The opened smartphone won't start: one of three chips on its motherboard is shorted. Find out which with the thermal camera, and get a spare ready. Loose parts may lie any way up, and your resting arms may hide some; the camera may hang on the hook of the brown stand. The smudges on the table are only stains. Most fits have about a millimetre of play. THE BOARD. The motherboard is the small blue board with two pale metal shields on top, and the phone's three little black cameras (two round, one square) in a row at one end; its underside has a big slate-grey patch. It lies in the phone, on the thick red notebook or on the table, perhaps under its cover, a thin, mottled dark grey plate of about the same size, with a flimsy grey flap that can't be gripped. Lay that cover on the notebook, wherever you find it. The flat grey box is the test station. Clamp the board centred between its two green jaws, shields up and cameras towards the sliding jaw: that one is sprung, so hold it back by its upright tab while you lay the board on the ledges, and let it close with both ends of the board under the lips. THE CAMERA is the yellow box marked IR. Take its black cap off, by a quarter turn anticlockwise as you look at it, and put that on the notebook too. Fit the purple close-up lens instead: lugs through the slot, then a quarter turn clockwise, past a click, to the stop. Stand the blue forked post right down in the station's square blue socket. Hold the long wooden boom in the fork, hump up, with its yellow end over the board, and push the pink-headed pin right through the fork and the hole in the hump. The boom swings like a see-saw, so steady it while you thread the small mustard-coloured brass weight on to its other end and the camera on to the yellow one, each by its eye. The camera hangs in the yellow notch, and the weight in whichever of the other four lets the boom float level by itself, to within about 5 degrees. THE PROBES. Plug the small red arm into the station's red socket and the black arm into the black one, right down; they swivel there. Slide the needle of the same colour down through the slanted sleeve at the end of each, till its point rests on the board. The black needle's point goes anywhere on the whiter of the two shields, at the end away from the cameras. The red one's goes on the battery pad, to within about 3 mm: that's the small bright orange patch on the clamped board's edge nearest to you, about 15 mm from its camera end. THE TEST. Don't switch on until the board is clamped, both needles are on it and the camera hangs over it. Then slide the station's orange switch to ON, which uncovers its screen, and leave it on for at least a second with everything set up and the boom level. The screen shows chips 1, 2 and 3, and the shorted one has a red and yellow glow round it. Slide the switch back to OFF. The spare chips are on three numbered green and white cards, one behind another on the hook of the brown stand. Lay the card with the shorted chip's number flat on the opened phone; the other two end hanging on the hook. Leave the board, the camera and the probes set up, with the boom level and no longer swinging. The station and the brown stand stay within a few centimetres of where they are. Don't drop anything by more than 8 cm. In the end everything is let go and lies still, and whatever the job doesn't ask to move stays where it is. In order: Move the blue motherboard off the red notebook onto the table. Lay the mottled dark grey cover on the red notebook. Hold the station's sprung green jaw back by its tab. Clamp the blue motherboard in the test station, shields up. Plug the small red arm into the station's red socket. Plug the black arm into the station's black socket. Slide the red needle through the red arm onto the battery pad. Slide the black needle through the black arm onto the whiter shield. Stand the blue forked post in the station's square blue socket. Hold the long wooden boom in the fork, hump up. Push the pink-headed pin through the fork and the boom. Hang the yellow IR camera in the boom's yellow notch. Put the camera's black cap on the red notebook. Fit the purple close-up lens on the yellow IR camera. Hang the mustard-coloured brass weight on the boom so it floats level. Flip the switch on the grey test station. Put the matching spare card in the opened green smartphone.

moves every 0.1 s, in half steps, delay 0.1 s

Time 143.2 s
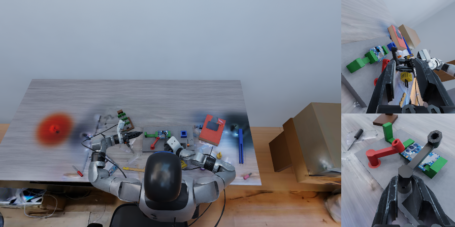C560 R491750341437547561570502571017e563719297 L464728345593516532531420449025e422711292

R501510497
R500510500
R500510500
R500512500
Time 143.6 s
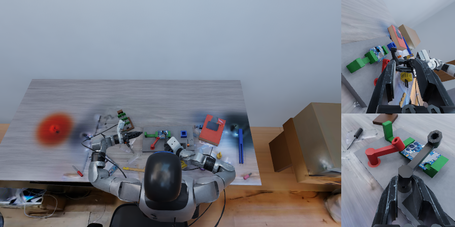C560 R491751341436547561570502571017e562719296 L464728345593516532531420449025e422711292

R501514497
R501518497
R499518498
R499518498
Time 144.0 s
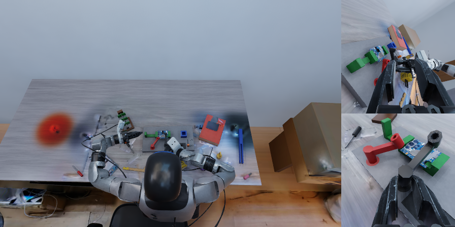C560 R491752341437547562570502571017e562720296 L464728345593516532531420449025e422711292

R499518498
R498514496
R498510496
R498506496
